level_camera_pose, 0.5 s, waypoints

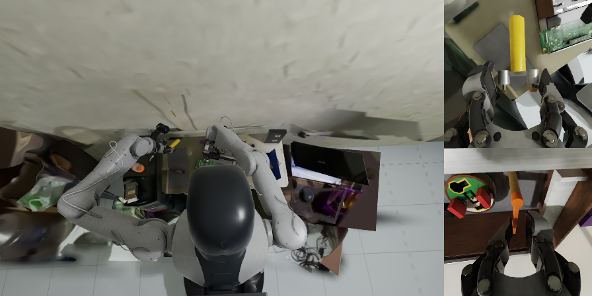R -68 1259 449, -8 98 16, -98 -11 16, 18. L -310 1081 350, 36 91 22, 85 -23 -47, 59. Camera 1280, -1 95 31, 100 2 0
R483815362492598516402489516018 L422770338536591522585477453059

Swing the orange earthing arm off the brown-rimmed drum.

R483809362492598515403488522017 L422770338536591522585477453018
